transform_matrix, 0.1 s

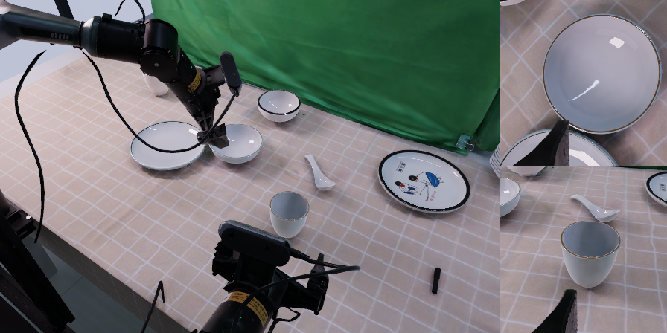R 170 -266 145, 92 15 -36, 18 -98 5, 99. L 359 0 147, 46 -9 -88, -63 -73 -26, 99. Camera -111 -401 604, 60 41 -69, 57 -82 0
right matrix: 0.347 0.178 0.921 0.170 0.106 -0.983 0.150 -0.266 0.932 0.046 -0.360 0.145; gripper: 0.099
left matrix: 0.621 -0.632 0.463 0.359 -0.678 -0.730 -0.087 0.000 0.393 -0.260 -0.882 0.147; gripper: 0.099

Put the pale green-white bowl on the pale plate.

left matrix: 0.612 -0.648 0.454 0.358 -0.713 -0.700 -0.038 -0.026 0.342 -0.301 -0.890 0.124
